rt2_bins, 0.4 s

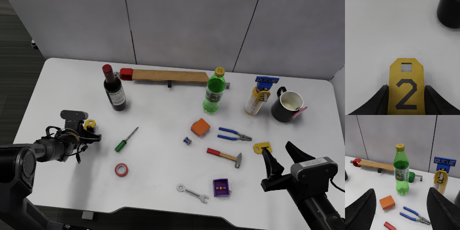R 237 -220 347, 89 36 -29, 37 -93 -4, 51. L 357 341 45, 62 -1 -78, 0 -100 0, 37. Camera -4 -7 938, 46 5 -89, 12 -99 0

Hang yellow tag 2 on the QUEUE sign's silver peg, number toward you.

0 128 128 128 128 128 128 123 128 128 127 127 129 128 188
